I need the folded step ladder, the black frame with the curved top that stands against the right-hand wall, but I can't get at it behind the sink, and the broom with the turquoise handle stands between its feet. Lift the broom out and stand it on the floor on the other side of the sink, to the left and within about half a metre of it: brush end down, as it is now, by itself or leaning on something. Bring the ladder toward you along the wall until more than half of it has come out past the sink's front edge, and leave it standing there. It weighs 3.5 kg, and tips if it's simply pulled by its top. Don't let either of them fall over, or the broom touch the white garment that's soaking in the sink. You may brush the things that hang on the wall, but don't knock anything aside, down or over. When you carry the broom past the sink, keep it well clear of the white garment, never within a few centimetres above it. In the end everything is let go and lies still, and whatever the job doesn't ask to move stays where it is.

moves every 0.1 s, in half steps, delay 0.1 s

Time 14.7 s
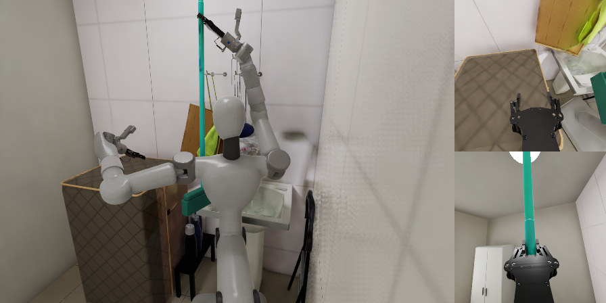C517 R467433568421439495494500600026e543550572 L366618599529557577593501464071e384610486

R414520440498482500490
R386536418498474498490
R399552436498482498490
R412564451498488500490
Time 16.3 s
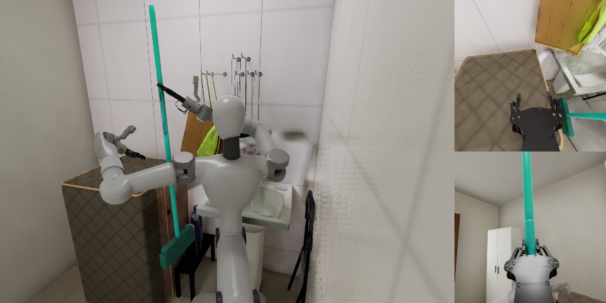C517 R415513559419446480476500597026e543574589 L366618599529557576593500464071e384609486

R477630538501506482490
R479630536501506482490
R488634530501508480490e522518511
R496636525503510479490e526514508
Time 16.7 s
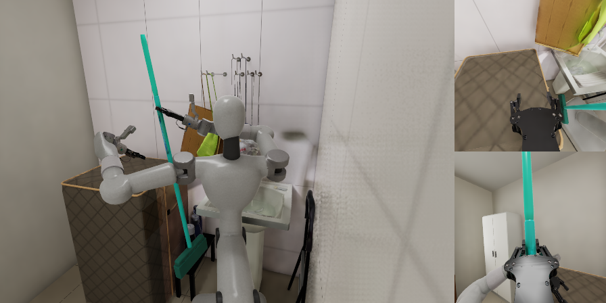C517 R409542564411459482480500598026e546580592 L366618599529557576593500464071e384609486

R501636518503508479490
R501636518503508477490
R503636522501510480490
R505636521501510482490
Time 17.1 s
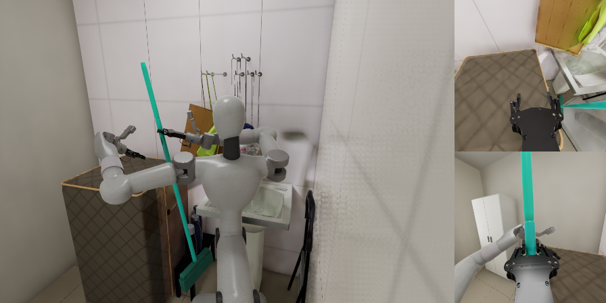C517 R409572566404475486485500599026e550584594 L366618599529557576593500464071e384609486

R508636527500510486490
R512632537497512490490
R517634544495514493490e510578513
R519634544493514495490e512592510
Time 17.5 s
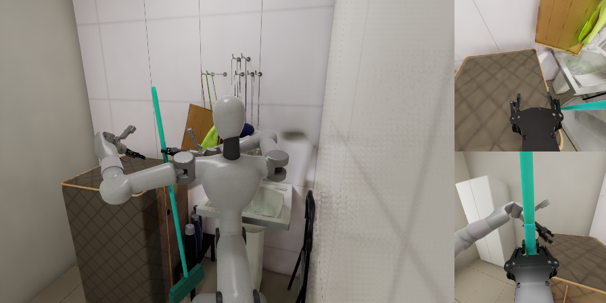C517 R410600571402484492492499600026e551591595 L366618599529557576593500464071e384609486

R520634550491514497490
R522634553492514499490
R524634555494514499490
R527634559494514499490e521600489
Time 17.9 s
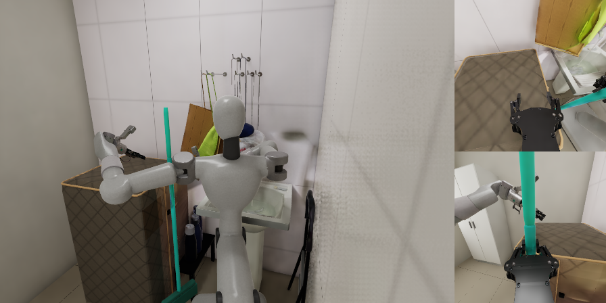C517 R415628580401486501501502600026e553607596 L366618599529557576593500464071e384609486

R521602547494510501490e522590487
R518572536492508501490
R509558517496504503490
R501564510
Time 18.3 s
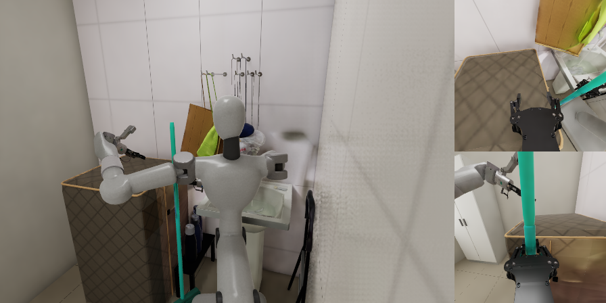C517 R419648587401486507506505600026e555622594 L366618599529557576593500464071e384609486

R499560504e499558480
R498548500e503556479
R499538506
R501530506
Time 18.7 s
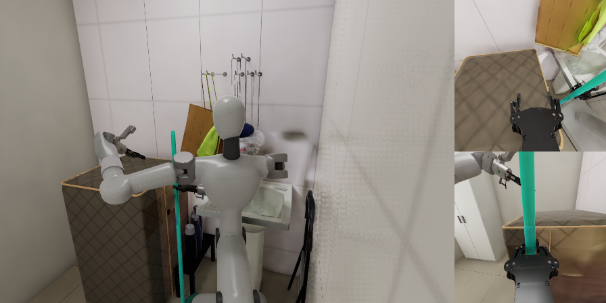C517 R419659587401486507506504600026e555631591 L366618599529557576593500464071e384609486

R498520502
R499526504
R501526504e508526489
R503524506497502494490e511522490
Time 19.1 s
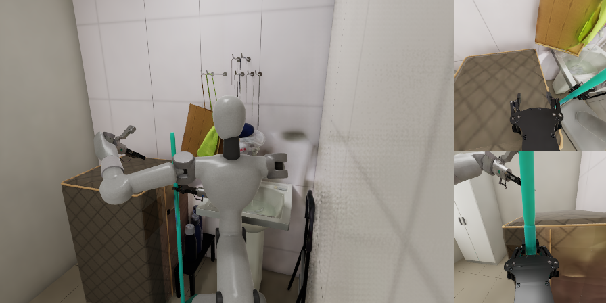C517 R418661587402483506505504600026e554634589 L366618599529557576593500464071e384609486

R506524511497504494490
R505524509499504494490
R503524508499504494490
R503524508499502494490
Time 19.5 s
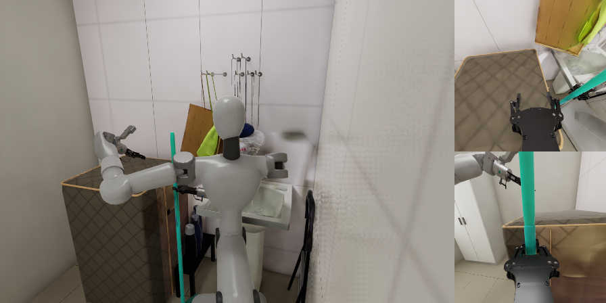C517 R418661587402483507506505600026e555636588 L366618599529557576593500464071e384609486

R503524508497502494490
R503524508497502494490
R503524510499502494490
R503524510499504494490
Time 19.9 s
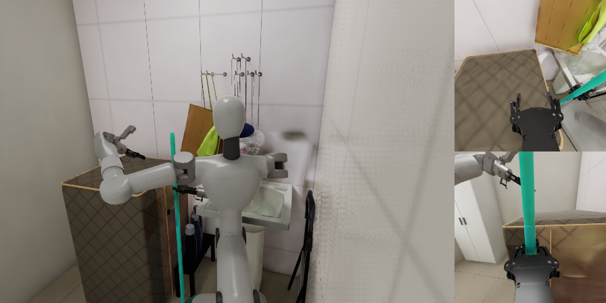C517 R418661587402482506505505600026e555636588 L366618599529557576593500464071e384609486

R503524510499504494490
R505524507499502494490
R505524505499502494490
R503524508497502494490
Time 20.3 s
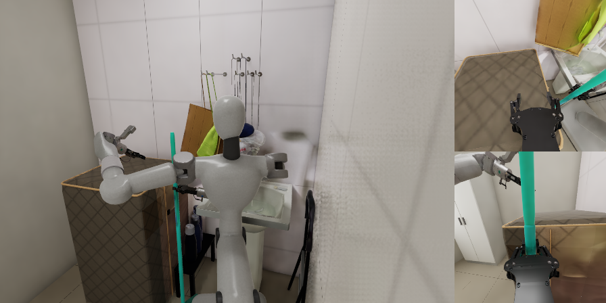C517 R418661587402482506506505600026e555636588 L366618599529557576593500464071e384609486

R503524508497502494490
R503524510499504494490
R503524510499504494490
R505524507499502494490
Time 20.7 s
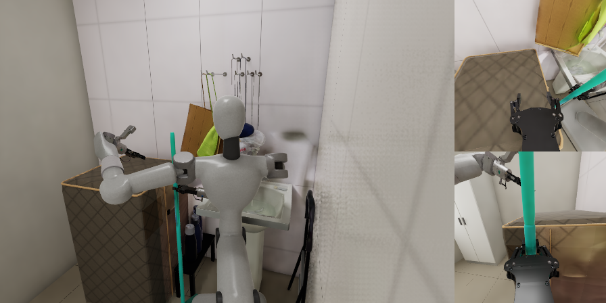C517 R418661587402482507506505600026e555636588 L366618599529557576593500464071e384609486

R505524505499502494490
R503524506497502494490
R503524508497502494490
R497526507499502494490
R489528508499504494490
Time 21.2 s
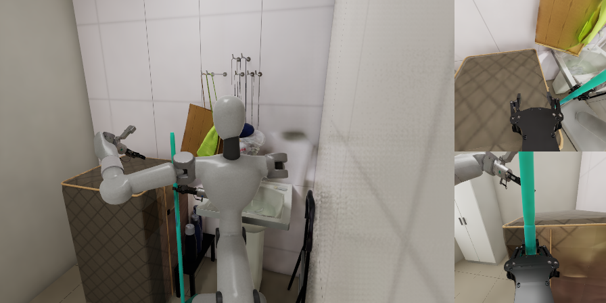C517 R418661587402482506505505600026e555636588 L366618599529557576593500464071e384609486

R487528506499504494490
R489528506497502494490e498524486
R492526501497500492490e504526485
R498528502497502492514
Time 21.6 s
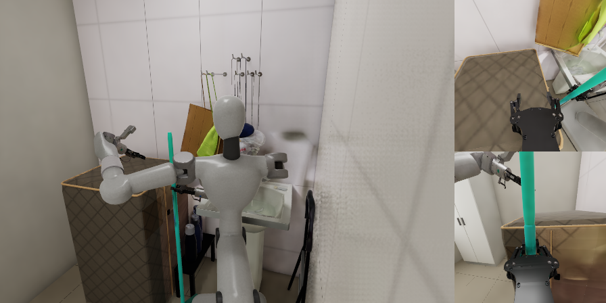C517 R415661587402482507506505600026e553638587 L366618599529557576593500464071e384609486

R500528502499502494500
R502524502
R501506506500502498493
R501502504e509514491
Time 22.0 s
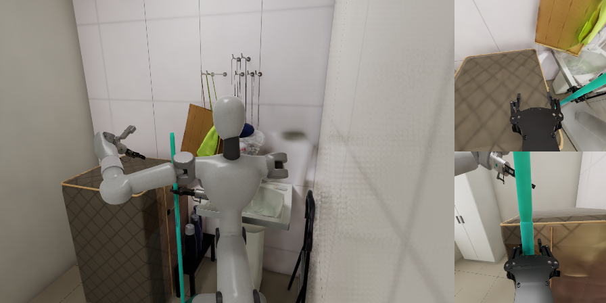C517 R415664587401485507506505600037e553640586 L366618599529557576593500464071e384609486

R499500504e511518490
R501500504498502498512
R503498504498500498513
R503496504498500500523
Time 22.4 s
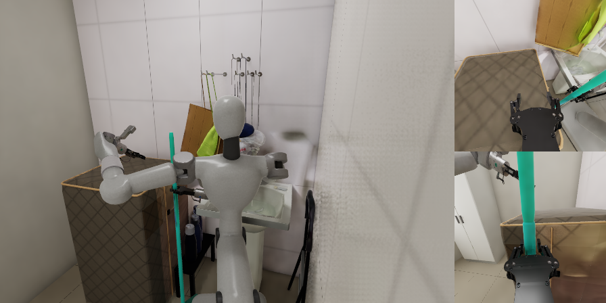C517 R415663587401485507506505600038e554642585 L366618599529557576593500464071e384609486

R501496506500502500516
R501498506500502500509
R501500506e507510495
R501502504e507510495
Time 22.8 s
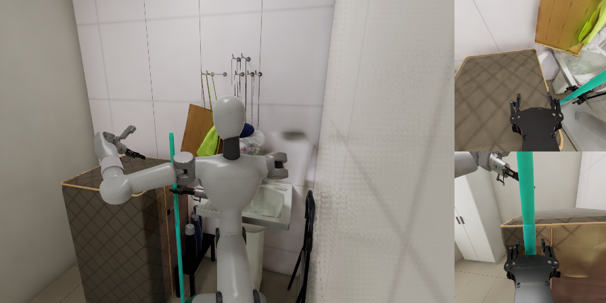C517 R415662587401485507506505600057e554642585 L366618599529557576593500464071e384609486

R503506504
R503506504
R501504504
R501504504
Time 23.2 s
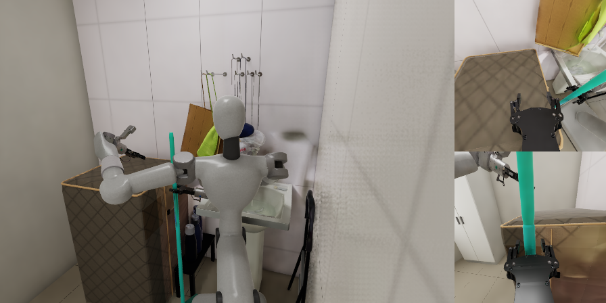C517 R415662587401485507507505600057e555643585 L366618599529557576593500464071e384609486

R501502504
hold
hold
hold
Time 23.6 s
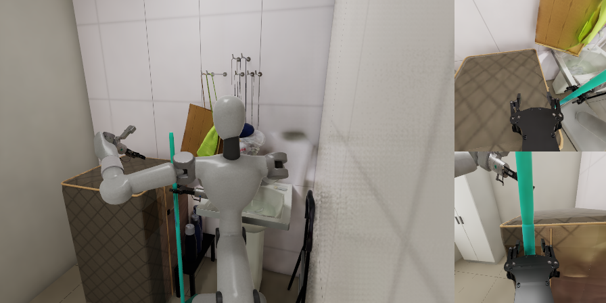C517 R415662588401485508507505600057e556643584 L366618599529557576593500464071e384609486

hold
R514502498
R526504496
R558502495500500502500
R582498496501500506500
R598468507499506518506e589518476
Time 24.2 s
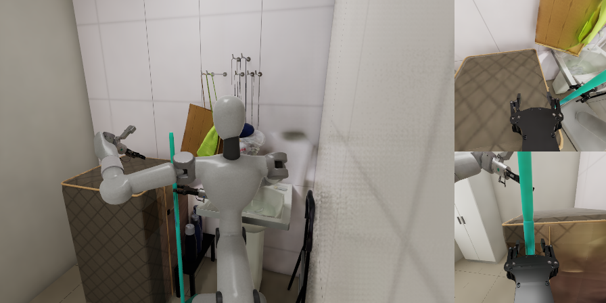C517 R423662587402484508507505600057e562643584 L366618599529557576593500464071e384609486

R601436513499512533506e587528463
R597422516498514539506
R591418517502516538500
R590414519506518542505
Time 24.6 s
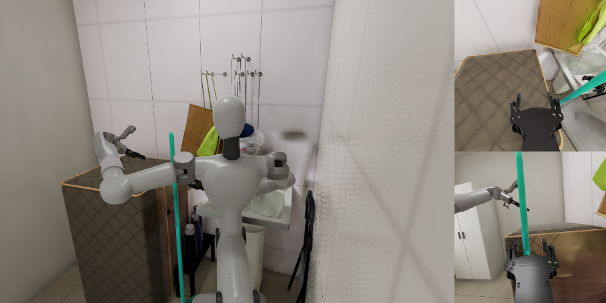C517 R443649589409461515513506599064e578647578 L366618599529557576593500464071e384609486

R590416519508520541500e541536447
R592422522510524539500e537546436
R599426526508530541500
R603436525512536539500
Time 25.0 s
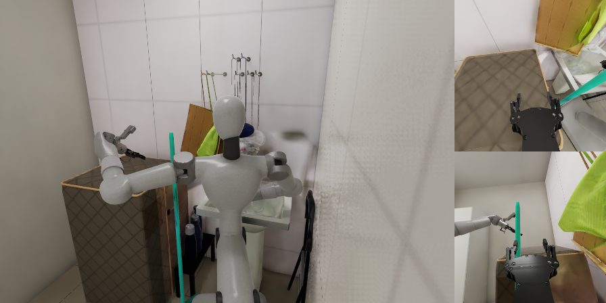C517 R462630594428435523528504596068e585653568 L366618599529557576593500464071e384609486

R605442525513540534500
R605458529510546529500e507558396
R603468527510550525500e495558385
R599484526505554517500
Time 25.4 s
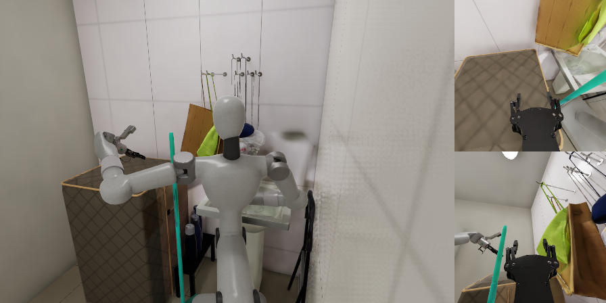C517 R481619598451418530551501586068e588662555 L366618599529557576593500464071e384609486

R595488524504556512500
R590496523499558508500
R586502519497558505500
R583508516492558503500
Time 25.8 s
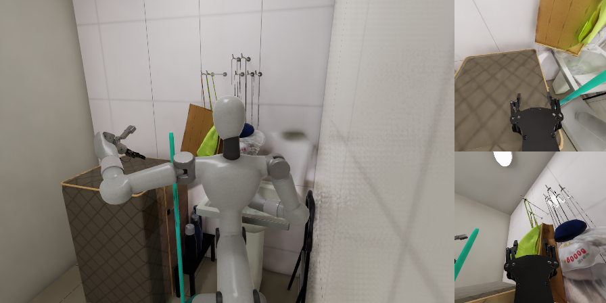C517 R503615604475413543585502553068e584670531 L366618599529557576593500464071e384609486

R581512514490558501500
R578514510488556500500
R576516509487556496500
R574520505485556494500
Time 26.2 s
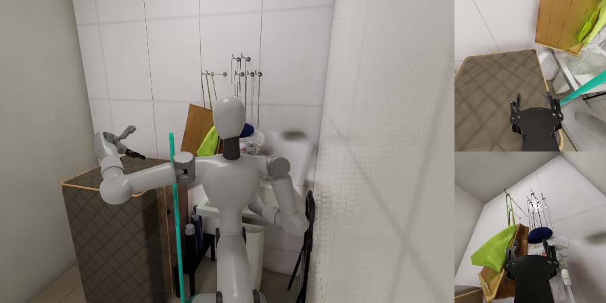C517 R519618607495416555599502513068e578672515 L366618599529557576593500464071e384609486

R571522503483554493500
R569524500482552489500e461490431
R568524498480552489500e460488433
R570530497476552489500
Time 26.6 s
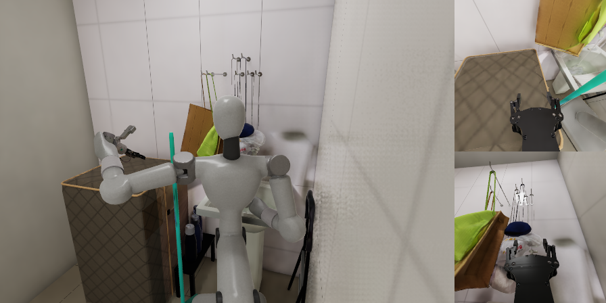C517 R533623608512423563596493473068e573670502 L366618599529557576593500464071e384609486

R568528494478550485500
R570530492475550484500
R570532492473548484500
R569534490471546482500
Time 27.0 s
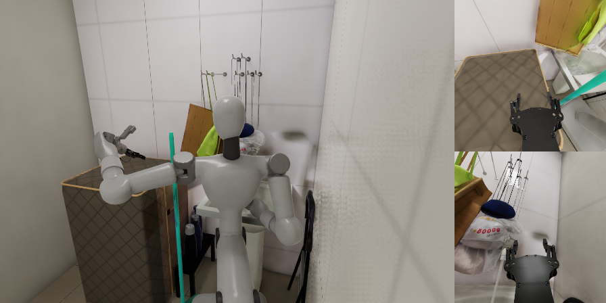C517 R548629608527433569578474443068e567667492 L366618599529557576593500464071e384609486

R571536489469546482500e495482468
R571538487467544483500e502484473
R569536486467540481500
R572540483465540481500
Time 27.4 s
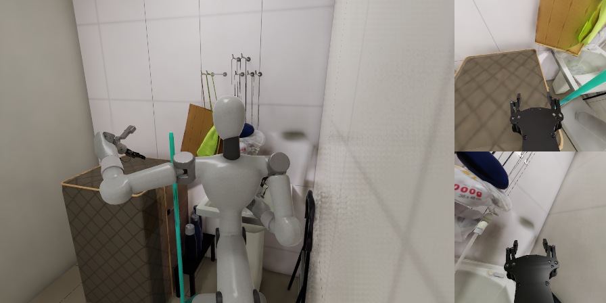C517 R563637606543445572551449431068e565663485 L366618599529557576593500464071e384609486

R576544482463540483500
R578546480459538486500e513484480
R579548476458536488500e524486484
R579550476458532488500
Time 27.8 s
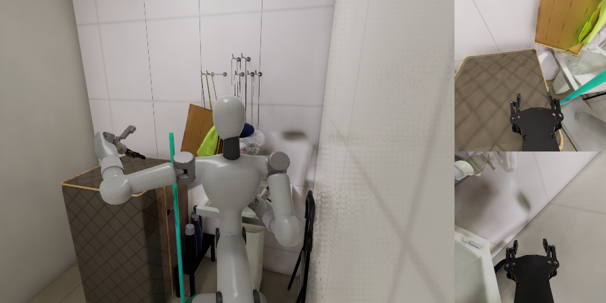C517 R577647603556458571526427437068e564660480 L366618599529557576593500464071e384609486

R585558473456534490500
R590564466455534495496e519488489
R591566462455532497500e525490494
R587566463457528498500
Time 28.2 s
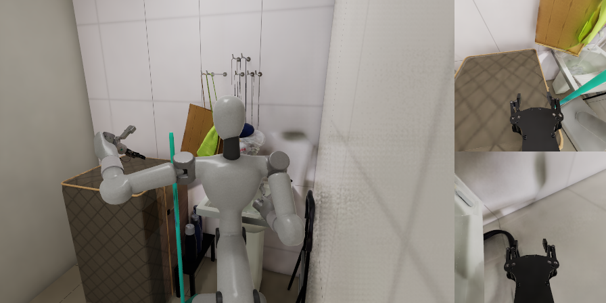C517 R595660597572478566508408461067e567657477 L366618599529557576593500464071e384609486

R587570459460528504500
R575566462466524505500
R566558468472520504500
R545542479482514503500
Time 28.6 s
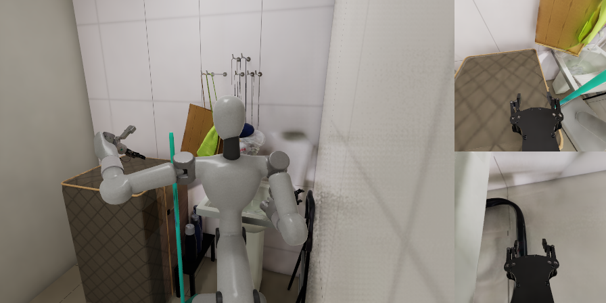C517 R615677587585500552505401492064e570656477 L366618599529557576593500464071e384609486

R527524490490508501500e484506502
R510512497e482504499
R502504498
hold
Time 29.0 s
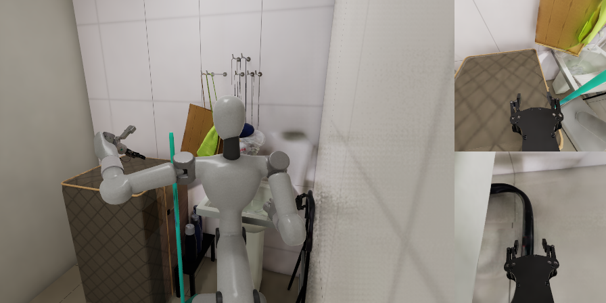C517 R620681585588505548506400499064e570657478 L366618599529557576593500464071e384609486

hold
R516506512
R529512520
R532508522
R517502516502498500500
